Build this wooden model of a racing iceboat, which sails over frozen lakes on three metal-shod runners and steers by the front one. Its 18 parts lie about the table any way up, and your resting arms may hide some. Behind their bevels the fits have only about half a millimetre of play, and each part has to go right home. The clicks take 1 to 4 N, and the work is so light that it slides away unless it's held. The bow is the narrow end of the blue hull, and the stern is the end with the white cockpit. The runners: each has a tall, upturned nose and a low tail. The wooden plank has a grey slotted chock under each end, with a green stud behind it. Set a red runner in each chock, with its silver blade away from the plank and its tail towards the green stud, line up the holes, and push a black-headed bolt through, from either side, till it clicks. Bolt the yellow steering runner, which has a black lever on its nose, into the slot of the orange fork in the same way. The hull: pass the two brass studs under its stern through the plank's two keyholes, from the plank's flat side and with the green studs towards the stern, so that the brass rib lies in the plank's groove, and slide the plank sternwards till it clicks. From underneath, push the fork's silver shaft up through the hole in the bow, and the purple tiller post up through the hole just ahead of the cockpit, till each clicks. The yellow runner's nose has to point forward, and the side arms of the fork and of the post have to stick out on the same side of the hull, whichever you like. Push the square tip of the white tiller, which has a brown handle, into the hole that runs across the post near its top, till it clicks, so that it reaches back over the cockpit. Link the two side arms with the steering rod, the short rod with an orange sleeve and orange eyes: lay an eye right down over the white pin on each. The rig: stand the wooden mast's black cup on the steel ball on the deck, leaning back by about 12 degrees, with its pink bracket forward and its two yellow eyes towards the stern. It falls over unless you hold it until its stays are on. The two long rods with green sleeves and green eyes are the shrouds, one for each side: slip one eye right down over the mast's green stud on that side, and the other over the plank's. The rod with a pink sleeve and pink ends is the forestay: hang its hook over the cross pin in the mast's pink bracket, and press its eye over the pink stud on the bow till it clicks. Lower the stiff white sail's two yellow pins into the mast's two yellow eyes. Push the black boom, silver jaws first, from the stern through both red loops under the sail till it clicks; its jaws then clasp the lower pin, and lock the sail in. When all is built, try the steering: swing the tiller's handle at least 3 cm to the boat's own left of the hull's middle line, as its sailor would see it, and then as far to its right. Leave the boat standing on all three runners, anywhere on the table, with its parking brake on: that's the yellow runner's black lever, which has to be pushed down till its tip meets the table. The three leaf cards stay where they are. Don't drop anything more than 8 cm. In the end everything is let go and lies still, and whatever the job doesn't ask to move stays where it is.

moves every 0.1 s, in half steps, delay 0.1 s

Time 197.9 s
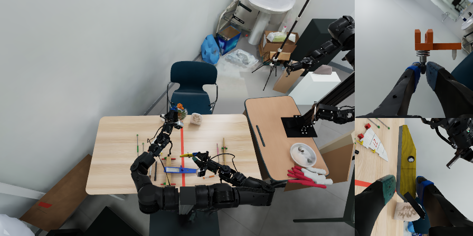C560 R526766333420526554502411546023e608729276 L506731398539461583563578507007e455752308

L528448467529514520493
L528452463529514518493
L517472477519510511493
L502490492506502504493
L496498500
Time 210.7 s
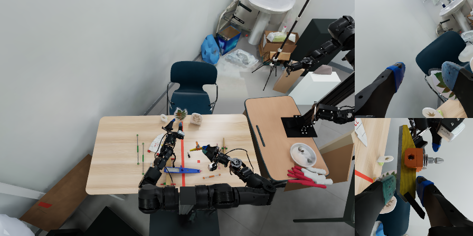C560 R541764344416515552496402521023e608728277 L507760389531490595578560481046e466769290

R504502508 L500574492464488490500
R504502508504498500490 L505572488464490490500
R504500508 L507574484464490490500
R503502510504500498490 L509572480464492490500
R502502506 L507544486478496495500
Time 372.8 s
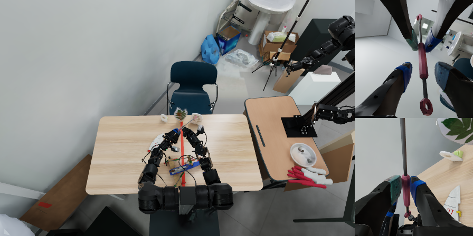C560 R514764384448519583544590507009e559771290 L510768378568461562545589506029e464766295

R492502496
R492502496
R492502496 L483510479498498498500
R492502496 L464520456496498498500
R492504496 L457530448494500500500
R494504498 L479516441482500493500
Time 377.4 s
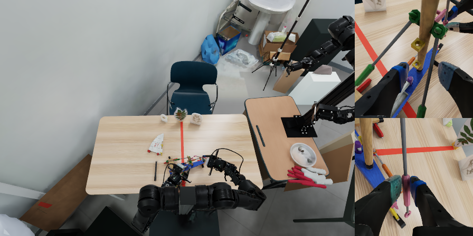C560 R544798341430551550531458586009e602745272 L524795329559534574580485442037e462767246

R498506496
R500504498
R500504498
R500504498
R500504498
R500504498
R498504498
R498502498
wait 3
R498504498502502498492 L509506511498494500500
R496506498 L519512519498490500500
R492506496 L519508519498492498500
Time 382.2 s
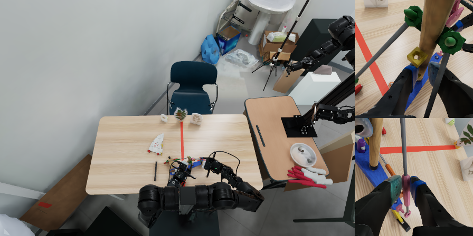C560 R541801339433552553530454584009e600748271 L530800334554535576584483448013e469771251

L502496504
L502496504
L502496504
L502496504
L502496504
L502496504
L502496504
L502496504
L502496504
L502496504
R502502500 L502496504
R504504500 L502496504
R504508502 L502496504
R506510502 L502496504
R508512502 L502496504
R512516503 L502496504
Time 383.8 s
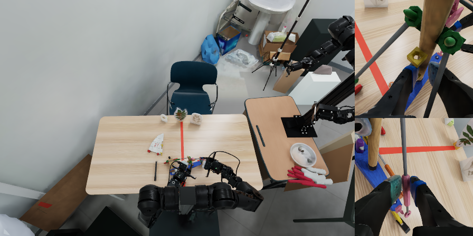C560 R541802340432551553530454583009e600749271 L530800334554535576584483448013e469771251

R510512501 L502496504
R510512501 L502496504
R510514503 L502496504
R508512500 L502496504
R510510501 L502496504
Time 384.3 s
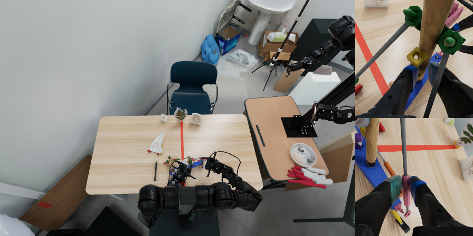C560 R542804340431550553530454583009e599749272 L530800334554535576584483448013e469771251

R510510501 L502496504
R506506498 L502496504
R502500496 L502496504
R504500498 L504496504
R504500498 L504494504
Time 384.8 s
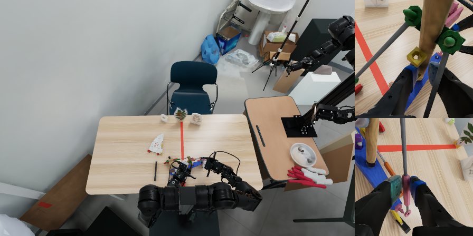C560 R542804340432551553530454583009e599749272 L530800334554535576584483448013e469771251

R504500498 L504494504
R504500498 L504496504
R504500498 L504496504
R504500498 L504496504
L504496504
L504496504
L504496504
L502496504
L502496504
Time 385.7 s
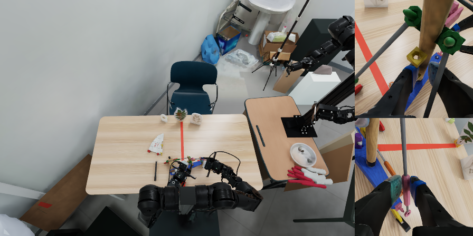C560 R542804340432551553531454583009e600749272 L530800334554535576584483448013e469771251

L502496504
L502496504
R500504498496500502492 L502496504
R500508498 L502496504
R500504500 L502496504
R502504502 L502496506
L502496506
L502496504
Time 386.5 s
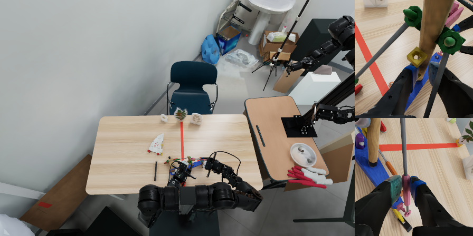C560 R542804340432551552531456584009e600749272 L530800334554535576584483448013e469771251

L502496504
L502496506
L502496506
L502496504
L502496504
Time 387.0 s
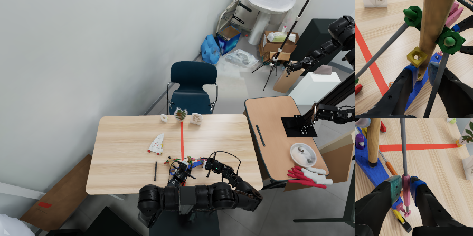C560 R542804340431551552531455584009e600749272 L530800334554535576584483448013e469771251

L502496504
L502496506
L502496506
L502496506
R502502500498502498492 L502496504
R502504498 L502496504
R502506498498504498492 L502496504
R502506496 L502496504
R500508496496502504492 L502494506
R496508496496502508492 L502496506
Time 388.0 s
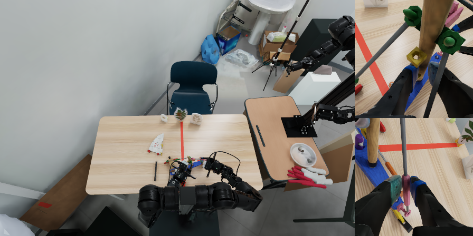C560 R542804340432551553532456584009e599750271 L530800334554535576584483448013e469771251

R492510494495500510492 L502494506
R490512493493500512492 L502496504
R488512493493500512492 L502496504
R488512493495500510492 L502496504
R488512491494500508492 L504494504e508500500
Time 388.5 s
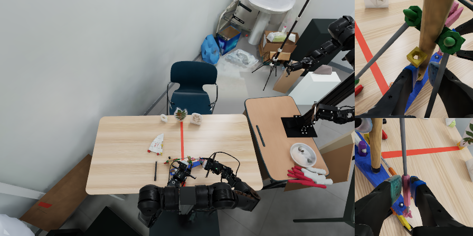C560 R540805340427545552536460584009e598752272 L529800335554535577584484449013e469771252

R491512489494500504492 L506494504e508500498
R493512488492500502492 L506494502
R499508490494500496492 L506494502
R504502492497500490492 L506494502
R504502492498498492492 L506494502
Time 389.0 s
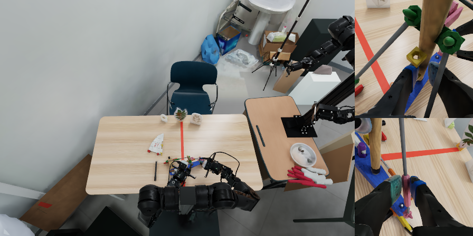C560 R540805340428546552536460584009e597752272 L529800335553535577585484449013e469771252

R500502492 L506494502
R500502494 L506494502
R500504494 L506494502
R500502494 L506494502
R500502494 L506494502
R500502494 L506494502
R500502494 L506494502
R500502494 L506494502
R500502494 L506494502
R500502494 L506494502
R498502494 L506494502
R498502496 L506494502
R498502496 L506494502
R494506496496498504492 L506494502
R488510493496498508492 L506494502
R490510495496500508492 L504494502
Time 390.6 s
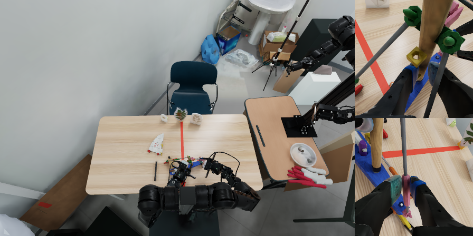C560 R540805340427546552535460585009e598752272 L529800335554535577584484449012e469771252

R486512493494500508492 L504494502
R482516493491498510492 L504494502
R482516491492500508492 L506494502
R485516489492500504492 L506494500
R487516487492500502492 L508494498
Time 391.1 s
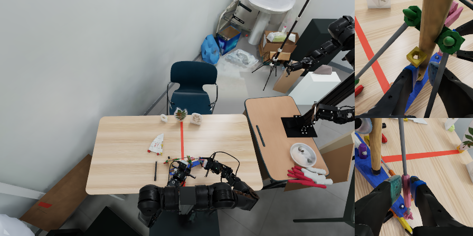C560 R539805341425542551537462585009e597753273 L528800335552535577585484450012e469771252

R489516487492500502492 L512494499e508500498
R489516487492500502492 L510494499
R489516487492500502492 L510494499
R489516487492500502492 L510494499
R489516487492500502492 L510494499
R489516487492500502492 L512494499
R489516487492500502492 L512494499
R489516487492500500492 L510494499
R489516487492500500492 L510494499
R489516487492500502492 L512494499
R489516487492500502492 L512494499
R489516487492500502492 L510494499
R489516487492500500492 L510494499
R494508494496500500492 L506498498
R500500500500500500492 L500500500500500500490
R500500500500500500514 L502502498500500500522
R498502498500500500514 L502500498500500500522
R496500500500500502510 L502502498500500500517
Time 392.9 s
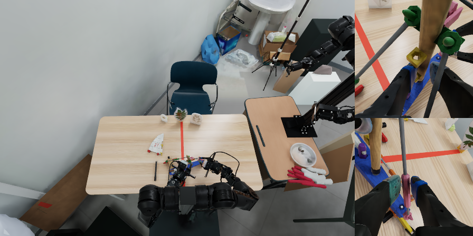C560 R540807339426544550536463586020e597753273 L528800336552535578585484450031e469771252

R494488508504500506500 L502500500
R493486510504500506500 L502502498
R492486508504502506500 L500502498
R492486508504502506500
R510470497502502508500 L485490475
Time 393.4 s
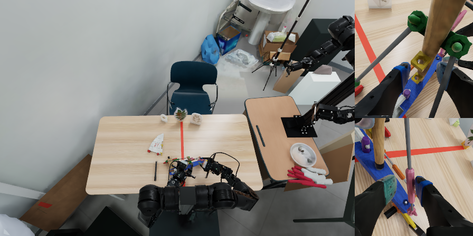C560 R540807339426545550536463586021e598752272 L529800336552535578585484450033e467770250

R531456484500502508500 L468480452
R539454480502500506500 L469478440498504500500
R506450504495502510500 L457484452494504506500
R477448525487506515500 L444486457489504511500
R462440538487506517500 L434488458487504515500
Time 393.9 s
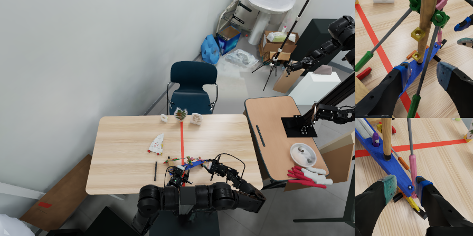C560 R545801335426548547538473589021e602746271 L519797324550541576586486452033e460764243

R462440540485506517500 L434492464485504515500
R460438540485506517500 L431498472483504517500
R462440540487506517500 L433500478483504517500
R458438540487506519500 L431504488483502517500
R458436542483508519500e498500538 L428508496481502519500
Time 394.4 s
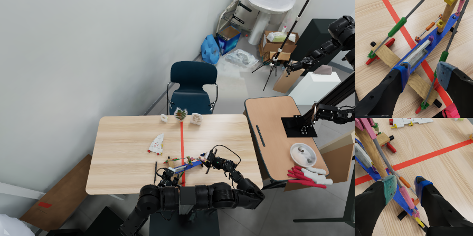C560 R538792342424551541544495590021e601747275 L502798318542560568588490454033e449756240

R462438538487506517500e500494540 L440506501485502517500
R464444534487504513500 L443510513485500515500
R462444536483506515500 L441518521481500515500
R458442534487506517500 L442514529485500515500
R460446532487506517500 L448518537485500513500
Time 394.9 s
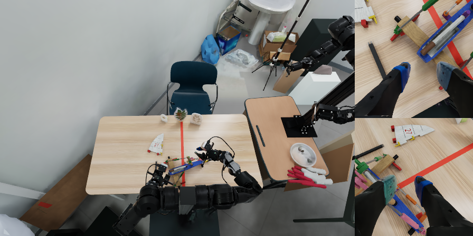C560 R531782349422551536549514586021e599748283 L487803320530576558591495459033e443755245

R460446532483506517500 L453524548485498513500
R460444534483506517500 L449526555485496513500
R475458525493504512500 L470514534492500508500
R475460525491504512500 L476514537492500506500
R468456528483506515500 L475524547488500505500
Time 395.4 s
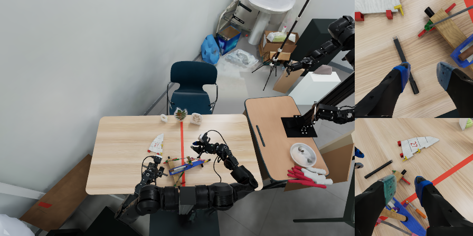C560 R525775354420551531550530581021e596749291 L477809329521585549593497464033e443760256

R460444534483506517500 L467528564488496507500
R473458523491504512500 L478516541492500506500
R473458523491504514500 L482516541494500504500
R469456524483506515500 L481524549490500503500
R464448528485506515500e454524534 L477526559490498503500
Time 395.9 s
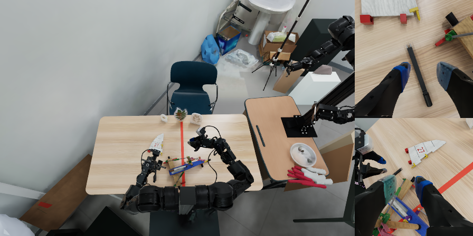C560 R519767359417549527550546573021e591751297 L471816341515590541595499469033e446765267

R473458523491504512500e457528522 L482514543494498502500
R477460523493506514500 L488518529
R481466519491506512500 L495520526496502500500
R479462517493504512500 L495520524
R481466515495504510500e463518512 L495512522
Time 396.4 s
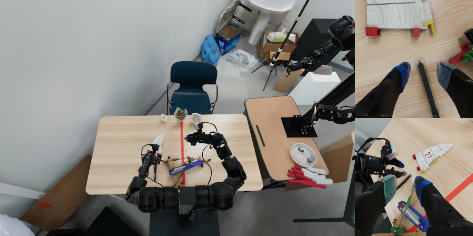C560 R515763363416548524550555567021e584754302 L470822349513592537596497472033e450767277

R485470513497504510500e460524508 L495510516
R485470511497504514500 L495508514500504502500
R489476509497504510500 L495506514
R487476509498502508500 L497506514500502500500
R487474509498502508500e467512510 L495506514
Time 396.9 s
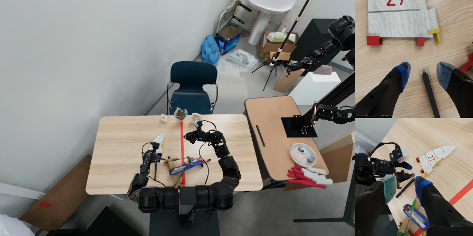C560 R514761365415548523550558564021e579757304 L469825352512592537596499472033e452767281

R487472509500502508500e466514508 L495504510
R487474509501502512500 L496500506
R494482506502502508500 L498498504
R494484504502502506500 L498496504
R494482504502502506500 L498494504
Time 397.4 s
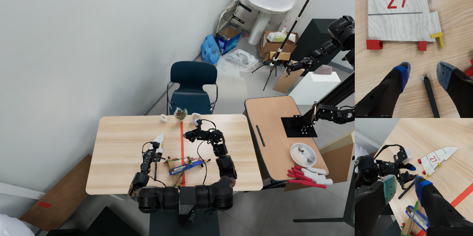C560 R513760365415547523550559563021e575758305 L469826353512592536596499473033e453767282

R494482506502502506500 L496494502
R494482506502502506500 L496496502
R494482504502502506500 L496496502
R492480504502502506500 L496496502
R494480504502502506500 L496496502
R492480504504500506500 L496496502
R492480504504500508500 L496496502
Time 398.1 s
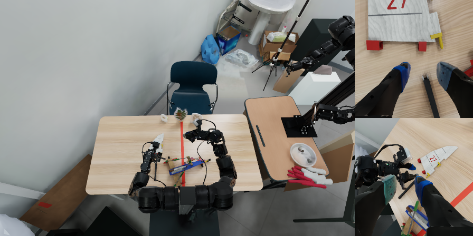C560 R513760365415547523550560563021e575758305 L469826353512592536596499473033e453767282

R494482506504502508500 L496496502
R494480506504502506500 L496496502
R492480504502500506500 L496496502
R492480506502502506500 L496498502
R492482504502502508500
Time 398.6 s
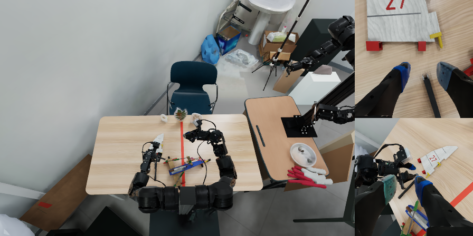C560 R513760365415547523550560563021e575758305 L469826353512592536596499471033e453767282

R492480504504500508500
R490470505503502510500
R485460509505502514500
R486464507505502512500
R490472505503502510500
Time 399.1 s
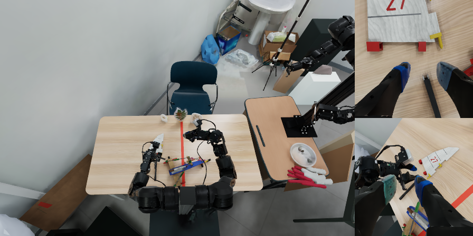C560 R513759365414546523549560563021e575758305 L469826353513592536596499470033e453767282

R492476506504502508500
R492478506504502508500
R492478506504502508500
R492478506504500508500
R492476506504500508500
R492478504504502508500
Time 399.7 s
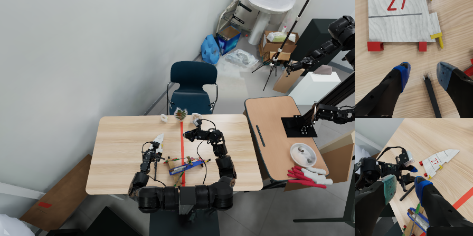C560 R512758366414545523549560563021e575758305 L469826353513592536596499471033e453767283

R492478504502502508500
R492478506502502508500
R494478506504502508500
R492478504504500508500
R494478506504502506500
R494478504502502506500 L504512504
R492480504502500508500 L507526510
R492480504504500508500 L511534511496502500500
R492480504504502508500 L514534509
R492478504502502506500 L508528508
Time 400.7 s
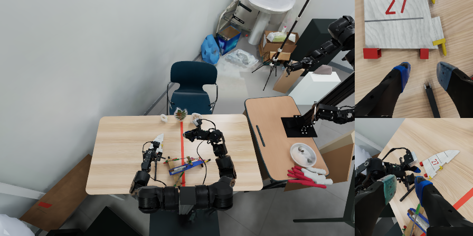C560 R512758366414545523548560563021e575758305 L470831356513592536596498471033e455767285

R494478506502502506500 L506526506
R492478504504500508500 L504518502
R492480504504500508500 L504512500
R492480504502502506500 L504506500
R494480504502502506500 L506504500
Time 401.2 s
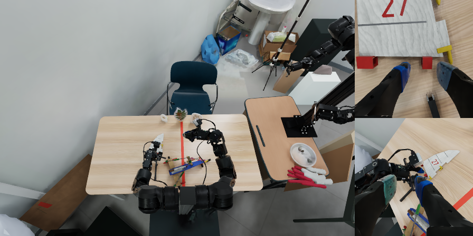C560 R512758366414545524549560563021e575758305 L470835357513593536596498471033e457767288

R492480504504500508500 L506502500500502500467
R492480504504500508500 L506502498500502500467
R494480506502502506500 L506502498500502500481
R492478506502502506500 L504502498500500500490
R492478504504502508500 L504502496500500500490
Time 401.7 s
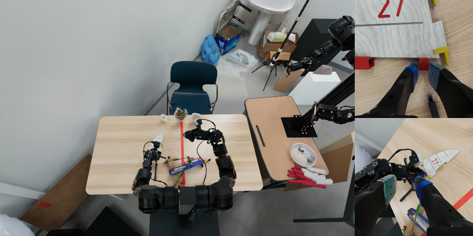C560 R512758366414545524549560563021e575758305 L470835357513592536596498471011e457767288

R492478504504500508500 L504502498500502500490
R492480504502500506500 L504494498
R494480504502502506500 L504488498
R494480504504502508500 L504476498
R492480504504500508500 L502470496
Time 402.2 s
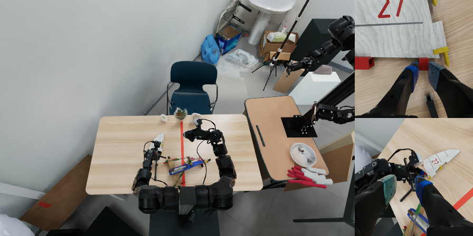C560 R512758366414545524549560563021e575758305 L471833357514593535595498470011e457767288

R494480504502500506500 L500464500
R494480506502502506500 L502464500
R492480504502502508500 L502478500
R492480504504502508500 L504494498
R492480504504500506500 L502502496
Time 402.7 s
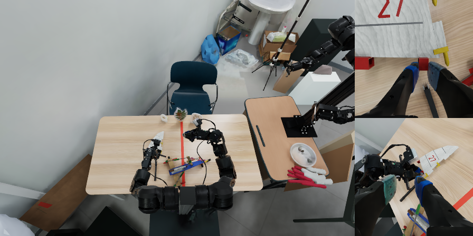C560 R512758366414545524548560563021e575758305 L471826358513592536595498470011e455767286

R494480506502500506500 L502502496
R494480506502502508500
R492480504502502508500
R492480504502502508500
R492480504504500506500
R492480504504500506500
R492480504502502508500
R492480504502502508500
R492480504504500506500
R492480504504500506500
R490482503502502508506 L508476498508504496490
R488484503502502508506 L514452497518508493490
R486486505504502508500 L518450497529512488490
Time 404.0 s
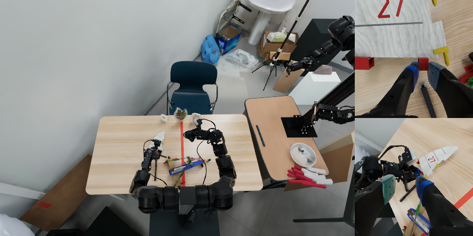C560 R512758366414544524548560563026e574759305 L473822357517590540594497467011e453767283

R486488505504502508500 L522460495533514486490
R484488505504502508500e476510501 L527468489531516486490
R482488505504502506500e474512501 L527468489531516486490
R482486505502502508500 L524466491533516486490
R486488505502502508500 L523468489533516486490
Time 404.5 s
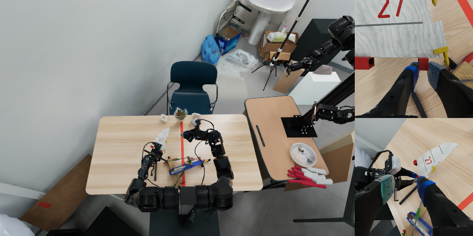C560 R510759366413543525548560564027e571760305 L479813356534571561589497454011e448766272

R484488507502502508500 L523470489531516486490
R482490507502502506500 L523470489531514488490
R481488509504502506500 L522468491531514488490
R480488507504500508500 L525468489531516486490
R480488507502500508500 L519472491529514488490
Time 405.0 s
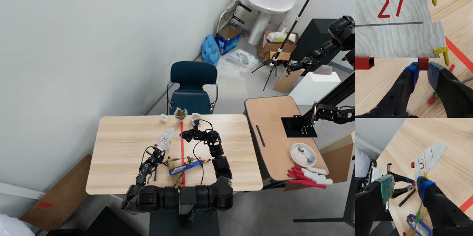C560 R508761367413543525549560563027e570761305 L486804354550549572582500443011e446765265

R482488507502502506500 L514480493522512491490
R484486507502502506500 L510486493518510493490
R488482505502500506500e484502503 L506494496510504497490
R488482505504500506500e484502503 L506498494506504496490
R490480507504502508500 L508492494510506495490
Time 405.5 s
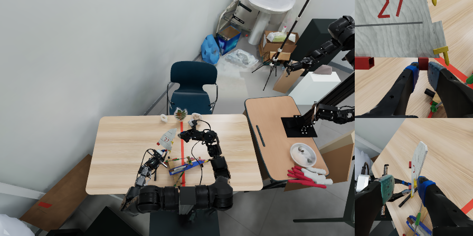C560 R505762367413544524548560564027e568761305 L489798353559530575577506437011e446764263

R490482507502502508500 L508492496510506495490
R490482507502502508500 L508494494510506497490
R490482507504502506500 L508492494512506495490
R490480507504502506500 L508494496508504496490
R492480506502502508500 L504502498
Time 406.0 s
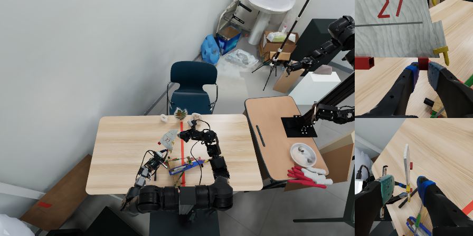C560 R505763367413544525548560564027e567761305 L491796352563521575575509434011e446764263

R492480506502502508500
R492480506502502506500
R492480506504502506500
R492478506504502508500
R492480506504502508500
R492480506502502508500
R492478506502502506500
R492478506504500506500
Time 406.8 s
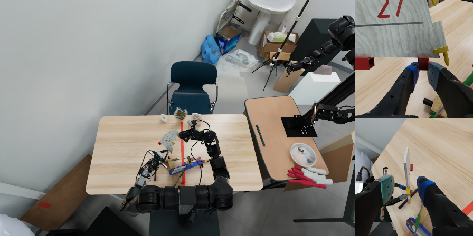C560 R505762368413543525549560563027e566761305 L492796352563521574574509434011e446765263

R492480506504500508500
R492480506502502508500
R492480504502502508500
R492478504504502506500
R477484511504502508500
R467488514502502508500
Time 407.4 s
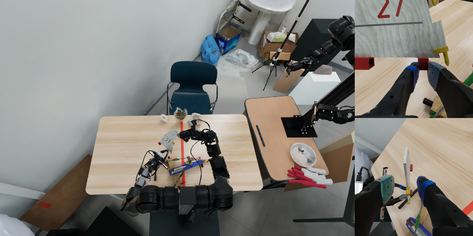C560 R504763368413543526549560563027e566761305 L492796352563521574574509434011e446765263

R467490510500502508500
R473486513504502508500
R475486513504502508500
R475486511502502508500
R478484509502502508500
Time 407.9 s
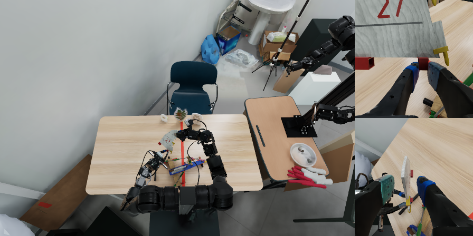C560 R499765370413542526548561563027e563761306 L492796352563521574574509434011e446765263

R478484509502502508500
R478486509504502506500
R477486511504502506500
R484484507502500506500
R490480505502500506500e506492508
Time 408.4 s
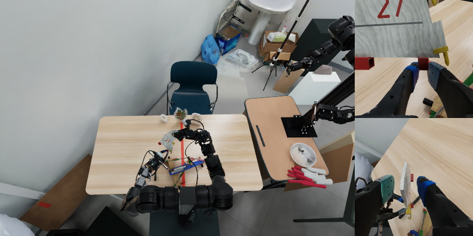C560 R496766371413542526548562562027e561761307 L492796352563521574574509434011e446765263

R492478506504502506500e508494506
R496480508504502506473
R496482506502502506473
R494480506502502506487
R492480506502502508500
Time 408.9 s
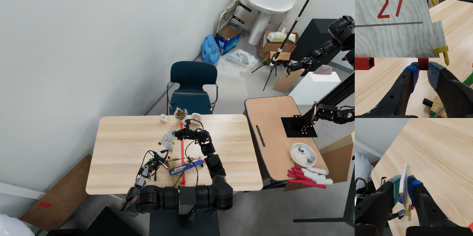C560 R496766371413542526548561563003e562761308 L492796352564520574574509434011e446765263

R492480506502502508500
R494480504502502506500
R494480504502502506498
R494480506502502506498
R494480506502502506498
R494480506502502508498
R494480506502502508498
R492480504502502506498
R492478504502502506498
R494480506502502508498
R494480506502502508498
R494480506502502508498
R492478506502502508498
R494478506502502508498
R494478504502502508498
R492478504502502508498 L500500500500500500522
R492478506502502508498 L500500500500500500522
R494478506502502508498 L500500500500502500516
R494478506502502506498
R494478506502502506498
